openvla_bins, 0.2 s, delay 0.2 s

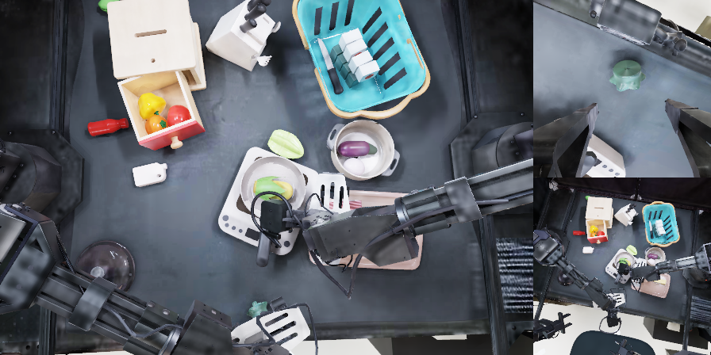R 129 59 657, 21 -11 97, -5 99 12, 46. L -18 241 591, 0 12 99, -90 44 -5, 59. Camera 699, 0 -13 -99

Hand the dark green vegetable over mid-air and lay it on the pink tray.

128 127 119 127 128 129 222 127 127 129 129 127 129 254
